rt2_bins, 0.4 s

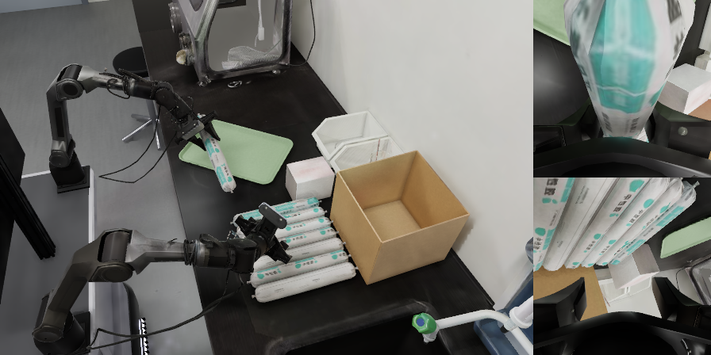R 551 -235 158, 51 64 -58, -57 75 33, 67. L 475 181 158, 52 -24 -82, 83 -7 55, 38. Camera 336 -886 1039, 21 68 -70, 96 -29 0

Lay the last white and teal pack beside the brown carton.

0 107 160 140 123 107 158 59 118 110 134 144 115 105 177
